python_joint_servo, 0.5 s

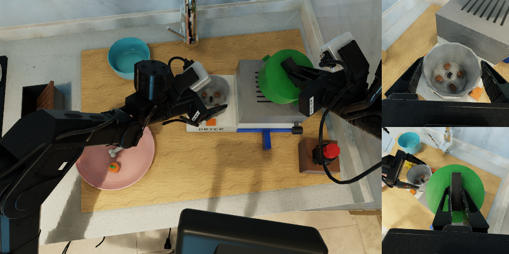R joints 23 94 -81 -2 12 -19, 481 -120 238, 64 57 -52, 67 -75 1, 14. L joints -28 114 -74 -31 -18 22, 482 30 114, 55 -73 -42, -79 -61 2, 84. Camera 208 44 702, 30 4 -95, 13 -99 0
right.servo_j([0.409, 1.646, -1.417, -0.043, 0.209, -0.332])
right.gripper.move(0.014)
left.servo_j([-0.496, 1.998, -1.284, -0.548, -0.321, 0.381])
left.gripper.move(0.084)

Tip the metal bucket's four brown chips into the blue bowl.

right.gripper.move(0.000)
left.servo_j([-0.362, 1.869, -1.262, -0.480, -0.436, 0.038])
left.gripper.move(0.042)
